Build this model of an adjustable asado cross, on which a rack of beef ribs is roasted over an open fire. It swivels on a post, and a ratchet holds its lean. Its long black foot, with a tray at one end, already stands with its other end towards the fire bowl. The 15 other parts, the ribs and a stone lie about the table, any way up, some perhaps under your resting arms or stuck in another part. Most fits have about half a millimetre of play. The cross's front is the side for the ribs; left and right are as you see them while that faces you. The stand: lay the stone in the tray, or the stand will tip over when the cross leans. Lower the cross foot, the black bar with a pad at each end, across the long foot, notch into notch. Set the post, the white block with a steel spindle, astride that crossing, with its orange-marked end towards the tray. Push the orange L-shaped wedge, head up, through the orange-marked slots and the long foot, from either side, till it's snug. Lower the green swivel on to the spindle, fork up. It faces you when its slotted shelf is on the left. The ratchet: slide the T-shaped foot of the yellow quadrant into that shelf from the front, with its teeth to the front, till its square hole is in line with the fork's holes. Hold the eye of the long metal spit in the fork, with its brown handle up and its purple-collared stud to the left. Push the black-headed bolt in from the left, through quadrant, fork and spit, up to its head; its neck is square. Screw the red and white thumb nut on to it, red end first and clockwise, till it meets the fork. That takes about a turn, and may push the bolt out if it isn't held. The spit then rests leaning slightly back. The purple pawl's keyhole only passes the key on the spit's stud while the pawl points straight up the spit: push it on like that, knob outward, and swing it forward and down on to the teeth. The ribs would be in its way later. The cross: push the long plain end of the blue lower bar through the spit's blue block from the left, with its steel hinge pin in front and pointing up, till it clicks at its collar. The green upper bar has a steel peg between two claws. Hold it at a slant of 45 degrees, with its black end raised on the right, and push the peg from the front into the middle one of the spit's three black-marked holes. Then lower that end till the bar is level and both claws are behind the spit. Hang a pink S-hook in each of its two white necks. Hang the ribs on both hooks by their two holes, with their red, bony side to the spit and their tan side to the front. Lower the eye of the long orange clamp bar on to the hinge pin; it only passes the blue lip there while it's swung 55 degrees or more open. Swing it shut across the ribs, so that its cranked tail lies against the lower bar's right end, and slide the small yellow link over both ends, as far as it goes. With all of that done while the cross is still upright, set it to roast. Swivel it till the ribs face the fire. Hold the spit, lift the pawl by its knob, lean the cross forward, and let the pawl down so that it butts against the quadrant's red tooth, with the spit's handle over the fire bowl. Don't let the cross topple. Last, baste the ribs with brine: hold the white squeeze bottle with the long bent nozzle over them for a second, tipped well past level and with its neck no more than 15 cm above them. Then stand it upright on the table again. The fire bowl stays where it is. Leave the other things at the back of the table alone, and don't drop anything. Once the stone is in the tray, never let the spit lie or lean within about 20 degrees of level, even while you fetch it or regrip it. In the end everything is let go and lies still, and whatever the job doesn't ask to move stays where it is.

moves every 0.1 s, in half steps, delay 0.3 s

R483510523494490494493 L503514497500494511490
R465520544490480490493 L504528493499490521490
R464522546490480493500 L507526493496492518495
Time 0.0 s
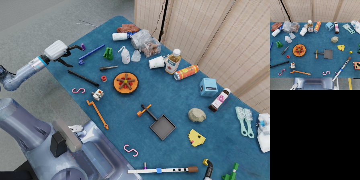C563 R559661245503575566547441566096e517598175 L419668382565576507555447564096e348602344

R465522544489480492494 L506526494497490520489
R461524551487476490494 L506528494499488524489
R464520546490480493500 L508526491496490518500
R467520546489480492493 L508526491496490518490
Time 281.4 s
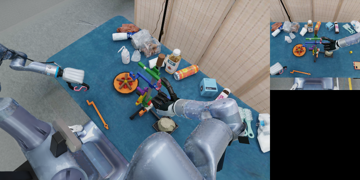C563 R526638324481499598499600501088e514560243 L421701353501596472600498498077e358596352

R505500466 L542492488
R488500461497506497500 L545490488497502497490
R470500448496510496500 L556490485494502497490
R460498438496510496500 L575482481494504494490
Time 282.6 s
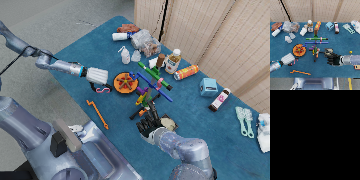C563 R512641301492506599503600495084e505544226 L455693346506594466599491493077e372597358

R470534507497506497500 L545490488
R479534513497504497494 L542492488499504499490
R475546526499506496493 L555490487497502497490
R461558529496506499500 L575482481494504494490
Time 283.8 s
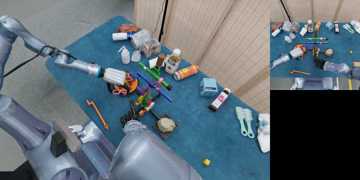C563 R495666314504509600509599491052e509558246 L478688341509591461599486490077e385601361

R469554534497504497489
R475546529499504499495
R478538523
R486528520499502499500
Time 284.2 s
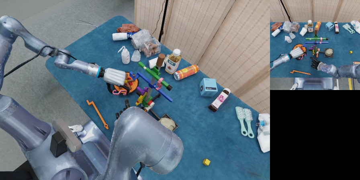C563 R490677322508510599511599489035e507568258 L478688341509591461599486490077e385601361

R490520519
R493514518
R495514514
R494512511
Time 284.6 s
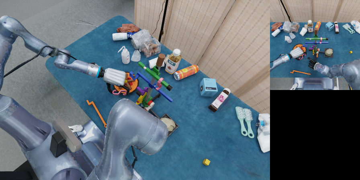C563 R486684327510511599511599488032e503575265 L478688341509591461599486490077e385601361

R494510509
R494510509497500500500
R496510510
R496508507
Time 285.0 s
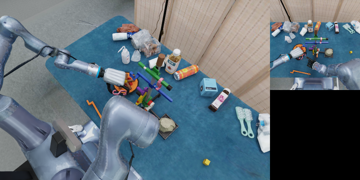C563 R485686330511511599512599488032e500576267 L478688341509591460599486490077e385601361

R497504503
hold
hold
hold
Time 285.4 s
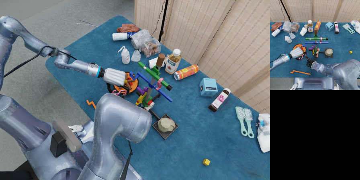C563 R485688332511512599512598487032e497577269 L478688341509591460599486490077e385601361

hold
R503502508500502500500
R504504518
R502502516
R500502511499502499500
R502504513
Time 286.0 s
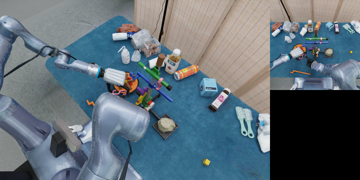C563 R485688333512512599512598487032e495577270 L478688341509591460599486490077e385601361

R502502516
R502502510
R499502510500500500481
R496504510500500500481
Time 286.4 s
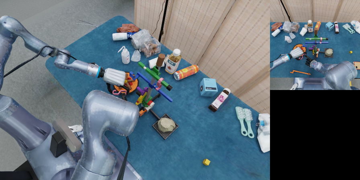C563 R486688336513512598512598486032e491577272 L478688341509591460599486490077e385601361

R497504506500500500484
R499502501500500500492
R501500501500500500495 L503496500
R501500501500500500495 L503496500
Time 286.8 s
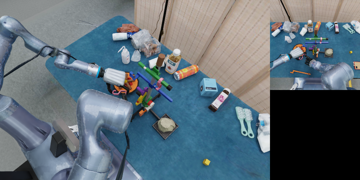C563 R485689338513512598512598486010e488578274 L478688341508592461599487490077e385601361

R500500500500500500495 L503496500
L501496499
L501498499
L503498497
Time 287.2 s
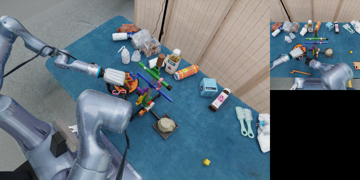C563 R485689338513512598512598486010e487578274 L478689341508592461599487490077e385601361

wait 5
L501498499501500499514
L501498499501500499514
L501498499500500500513
hold
R496498501 L499502504
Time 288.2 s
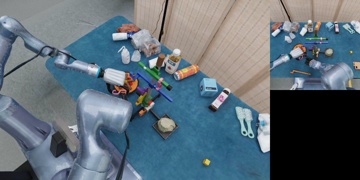C563 R485689338513512598512598486010e487578274 L478688341508592461599487490077e385601361

R496498501 L499502504
R496500501 L499502504
L494498506501500501513
L490492510500500500513
L480472523501496499508
R504500499 L471458539503492497500
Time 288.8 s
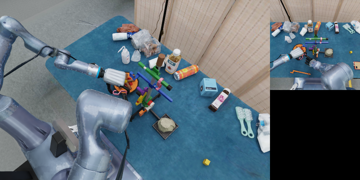C563 R486689338513512598512598486010e487578274 L478688341509592461598486490082e384600361

R506500500 L475472534501492499500
R514476494506504508495 L464488537501488496496
R522454486510508518495 L448494542501480490500
R532444484513512521495 L437496553501476490500
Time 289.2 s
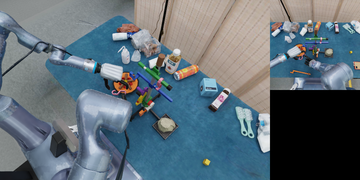C563 R485689338512512598512598486009e489577273 L475681345512591461598483492088e380595360

R532444484513512524495 L438494552500474489492
R530442484513512527495 L438490552503472486492
R527454487512510522495 L448494539500476489500
R525454488514512525495 L451494536500474489491
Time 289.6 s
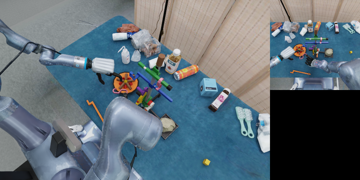C563 R488681335515508599499600492009e503576264 L467678353524590464597476505088e370595358

R525450486517514531495 L448488539501468487491
R531448485517514534495 L459496527497476492475
R530454487517514534495 L479502510497488497479
R525458491520514534495 L472498517501482493491
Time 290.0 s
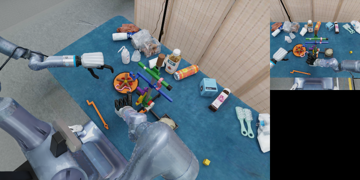C563 R492671333522502598481598503009e517576250 L457675362540588472591465521076e360598353

R523464491519514535495 L455492529501470487500
R521470493519514535495 L442496539500464483500
R518472496520514534495 L442498539500464483500
R516476496519514535495 L437504542501464484500
